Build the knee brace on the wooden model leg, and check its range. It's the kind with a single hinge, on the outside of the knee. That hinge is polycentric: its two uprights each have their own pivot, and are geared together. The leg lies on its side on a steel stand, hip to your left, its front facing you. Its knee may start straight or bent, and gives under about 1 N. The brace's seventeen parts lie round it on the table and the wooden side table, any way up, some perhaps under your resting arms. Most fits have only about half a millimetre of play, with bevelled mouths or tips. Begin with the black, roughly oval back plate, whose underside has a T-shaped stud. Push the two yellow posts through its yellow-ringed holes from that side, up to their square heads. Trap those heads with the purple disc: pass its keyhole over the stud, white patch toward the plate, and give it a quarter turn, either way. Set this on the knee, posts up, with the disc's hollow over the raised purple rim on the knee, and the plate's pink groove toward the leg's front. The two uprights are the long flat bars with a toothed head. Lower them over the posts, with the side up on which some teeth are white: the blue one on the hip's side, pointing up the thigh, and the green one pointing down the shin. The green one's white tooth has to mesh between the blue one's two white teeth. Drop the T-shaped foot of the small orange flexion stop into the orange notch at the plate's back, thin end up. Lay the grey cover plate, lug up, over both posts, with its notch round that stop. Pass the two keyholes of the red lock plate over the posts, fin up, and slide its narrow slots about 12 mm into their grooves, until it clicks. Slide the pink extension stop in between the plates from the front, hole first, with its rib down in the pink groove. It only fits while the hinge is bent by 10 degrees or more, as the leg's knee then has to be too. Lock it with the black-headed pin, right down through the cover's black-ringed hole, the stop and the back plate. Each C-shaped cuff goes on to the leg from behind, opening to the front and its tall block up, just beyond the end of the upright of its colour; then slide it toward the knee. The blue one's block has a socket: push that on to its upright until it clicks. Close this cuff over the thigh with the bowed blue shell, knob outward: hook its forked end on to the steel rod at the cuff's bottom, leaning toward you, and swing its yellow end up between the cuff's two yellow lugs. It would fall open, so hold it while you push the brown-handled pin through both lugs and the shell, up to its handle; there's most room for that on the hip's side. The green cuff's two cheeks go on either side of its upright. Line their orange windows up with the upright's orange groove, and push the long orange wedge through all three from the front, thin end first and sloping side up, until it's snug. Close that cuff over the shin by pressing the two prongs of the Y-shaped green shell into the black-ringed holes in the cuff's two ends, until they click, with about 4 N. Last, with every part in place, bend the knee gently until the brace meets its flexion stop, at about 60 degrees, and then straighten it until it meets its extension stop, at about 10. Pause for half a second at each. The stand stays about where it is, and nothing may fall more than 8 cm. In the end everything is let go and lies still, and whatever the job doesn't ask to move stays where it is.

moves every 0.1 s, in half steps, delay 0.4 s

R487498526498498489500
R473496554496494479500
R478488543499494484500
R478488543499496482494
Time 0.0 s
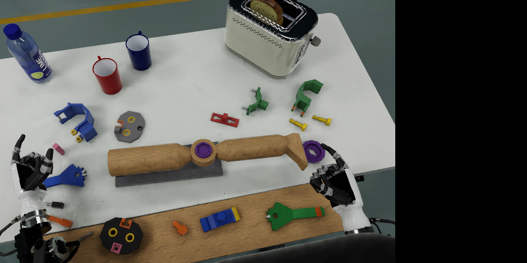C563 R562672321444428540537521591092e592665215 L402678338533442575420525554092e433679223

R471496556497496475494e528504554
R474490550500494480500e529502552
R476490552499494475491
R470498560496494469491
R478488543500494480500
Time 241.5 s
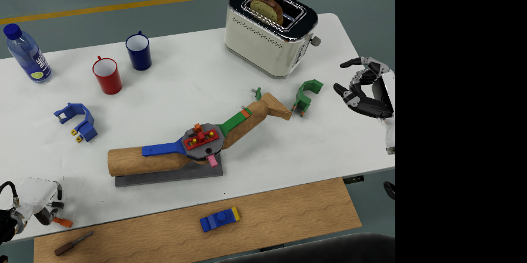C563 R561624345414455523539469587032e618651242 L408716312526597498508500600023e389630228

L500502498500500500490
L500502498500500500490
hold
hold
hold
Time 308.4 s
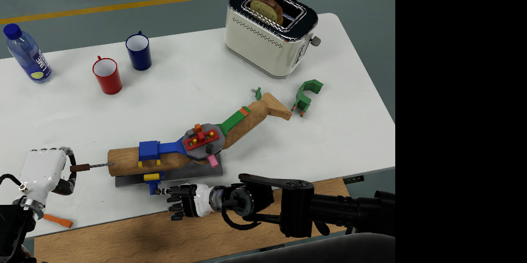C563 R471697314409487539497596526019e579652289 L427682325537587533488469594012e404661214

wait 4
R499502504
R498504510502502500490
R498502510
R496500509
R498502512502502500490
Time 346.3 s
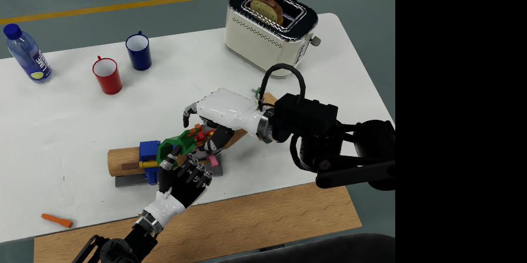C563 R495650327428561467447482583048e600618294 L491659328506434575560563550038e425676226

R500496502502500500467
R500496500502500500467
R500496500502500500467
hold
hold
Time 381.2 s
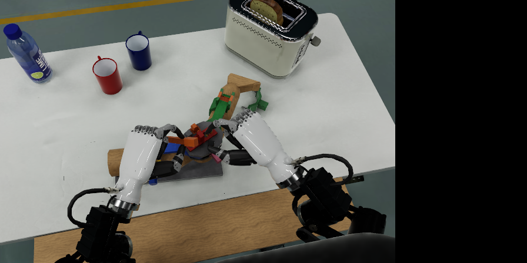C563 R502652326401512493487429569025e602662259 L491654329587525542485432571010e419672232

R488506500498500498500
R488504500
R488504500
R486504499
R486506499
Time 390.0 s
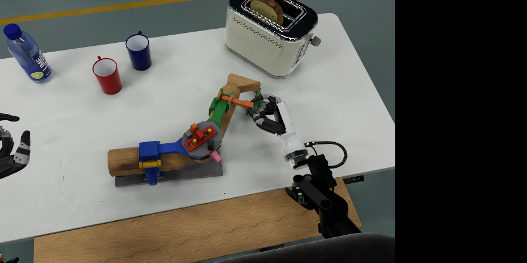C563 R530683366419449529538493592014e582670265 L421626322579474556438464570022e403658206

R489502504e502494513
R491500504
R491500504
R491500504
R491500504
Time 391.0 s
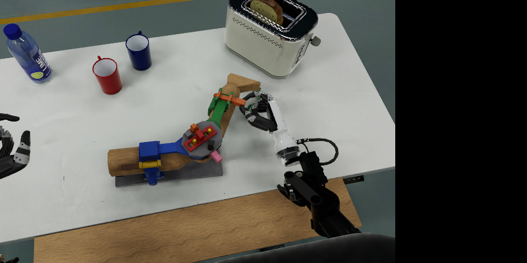C563 R525683369419449529538493592014e579668269 L421626322579474556438464570022e403658206

R500500500
R500500500
hold
hold
hold
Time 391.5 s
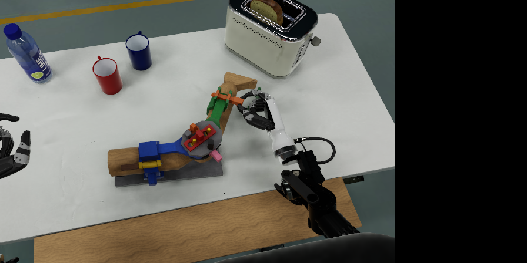C563 R524683369419449529538493592014e578668270 L421626322579474556438464570022e403658206

R502500498
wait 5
R502502500500500500520
R502500500500500500520
R500500500500502500512
hold
hold
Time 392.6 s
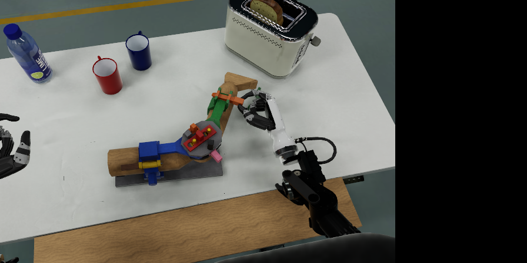C563 R524683369419449529537493592015e578668270 L421626322579474556438464570022e403658206

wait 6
R530500491499500496500
R558498483496500491500
R558510495490500478500
R537518509488500469500
R525514517488502467500
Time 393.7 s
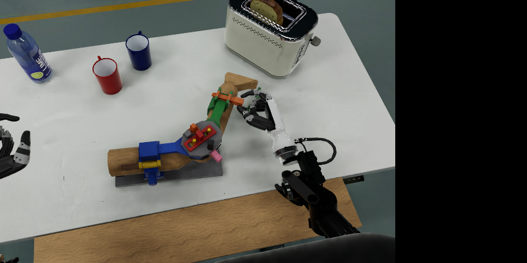C563 R526682368419450530538493592025e581668269 L421626322579474556438464570022e403658206

R523512521488502467500
R521508520488502467500
R520508522488502467500
R518508522489500470505
R518508522488500469505
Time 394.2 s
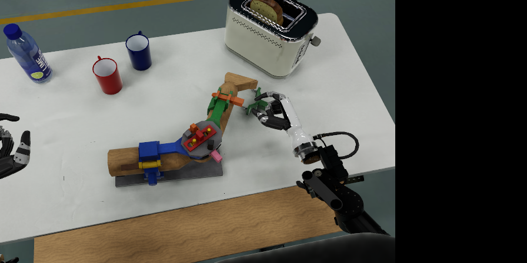C563 R535687370410476535537496593025e592664268 L421626322579474556438464570022e403658206

R516508521488502467500
R516506523490500468500
R514506523488500469500
R518506524488502467500
R516506523490500468500
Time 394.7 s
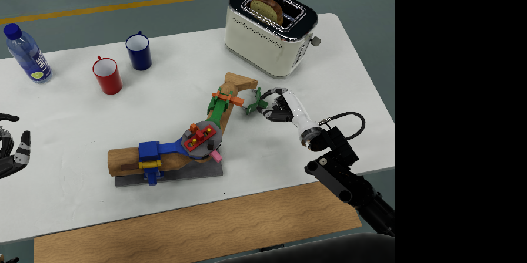C563 R540692374408509538538497592027e597658274 L421626322579474556438464570022e403658206

R516508525488500469500
R514508525488502469500
R510506524488502469500
R508508524488500469500
R508508524489500470500
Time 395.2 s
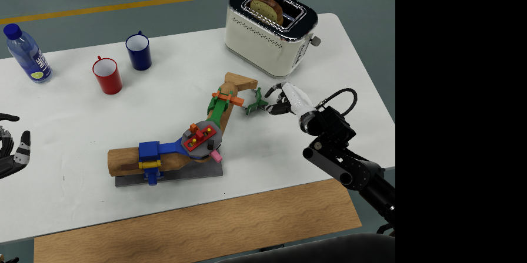C563 R545697379416541535538498593027e595651282 L421626322579474556438464570022e403658206

R501500516495500483500
R494502511497500493500
R499516506497500493500
R497516506497500493500
R495512505
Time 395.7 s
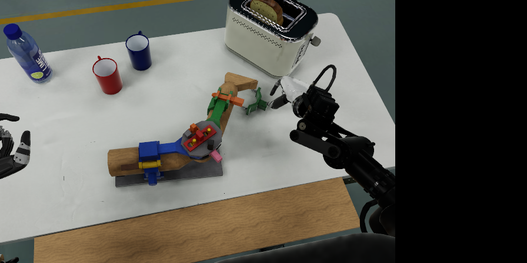C563 R547700384429564531538498592027e588646290 L421626322579474556438464570022e403658206

R495508505499498496500
R497510504
R495508505499500496500
R497510504
R495504503
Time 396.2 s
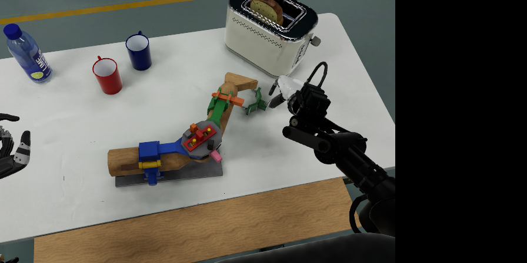C563 R548704385433568530539498592027e584645292 L421626322579474556438464570022e403658206

hold
hold
hold
hold
hold
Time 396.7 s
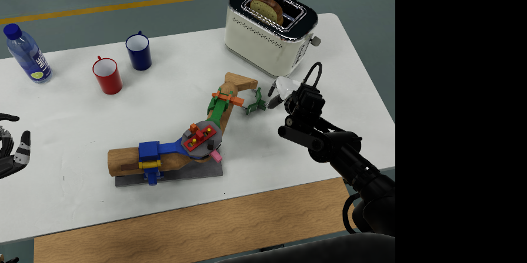C563 R548706386435570529539498592027e581645293 L421626322579474556438464570022e403658206

hold
R498504500
R498510502
R496512501
R496512501498500500500
R494512501
R494512501
R494512501500502500500
R496508499
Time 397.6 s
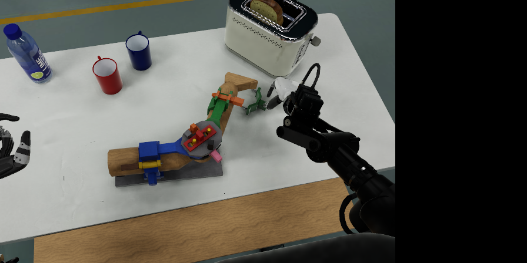C563 R547708386435570529539498592027e579646293 L421626322579474556438464570022e403658206

R496508499
R498512502
R496512501
R494512501
R496512501
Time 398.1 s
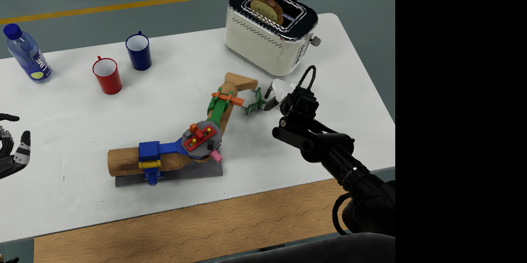C563 R546710387435570530540498592027e576646294 L421626322579474556438464570022e403658206

R494512501500502500500
R494508501
R494504499500500500470
R498502500500500500470
R500500500500500500485
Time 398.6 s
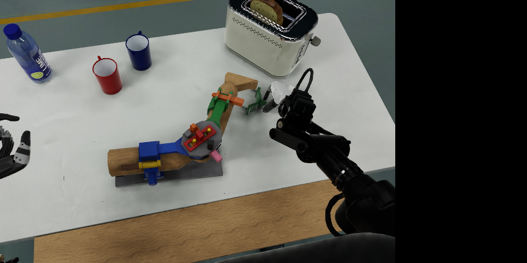C563 R546713387435570530540498591027e573647294 L421626322579474556438464570022e403658206

R500500500500500500485
R500500498500500500485
hold
hold
hold
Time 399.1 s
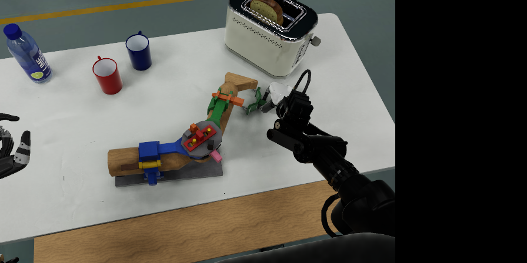C563 R545714387435570530540498591019e572647294 L421626322579474556438464570022e403658206

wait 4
R504470499 L516506503500504510500
R511442498500498502490 L534510504498508520500
R514448503 L528506505499508518500
R512448502499498506490 L528504505499508518506
R500436498496494511490 L534508504500510522506
